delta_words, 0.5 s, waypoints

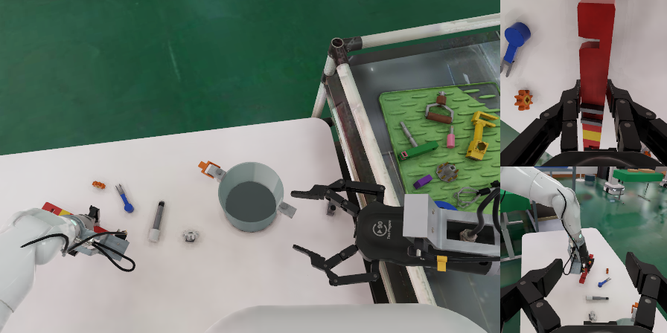R 62 526 148, -97 18 18, 17 -7 98, 68. L -399 998 258, -17 95 27, -41 18 -90, 27. Camera 1037, 0 92 40, 100 0 0

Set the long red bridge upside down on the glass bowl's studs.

R left 2 down 187 away 51 tipnear 3 ccw 8 tipright 31 close 32 L right 55 up 55 away 5 tipnear 2 cw 33 tipleft 1 close 27
